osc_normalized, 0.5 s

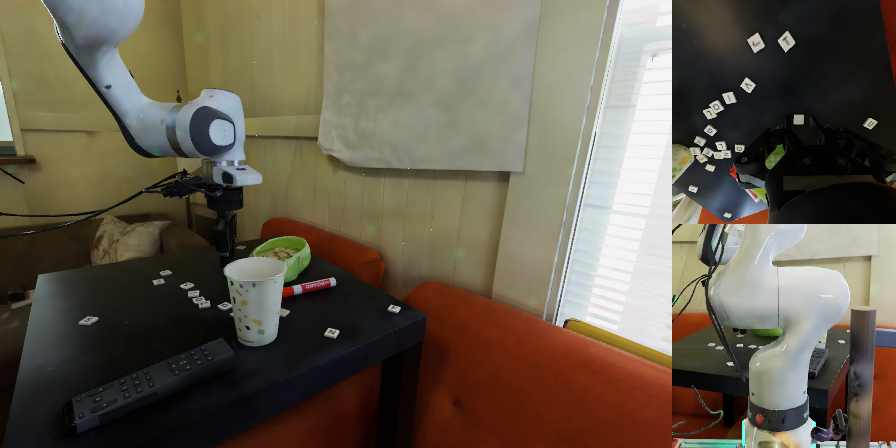R 569 158 24, -2 -1 -100, 73 68 -2, 39. Camera 132 -439 301, 79 56 -26, 58 -81 4

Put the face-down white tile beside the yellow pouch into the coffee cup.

[0.004, 0.000, -0.061, 0.003, -0.004, 0.003, 0.12]
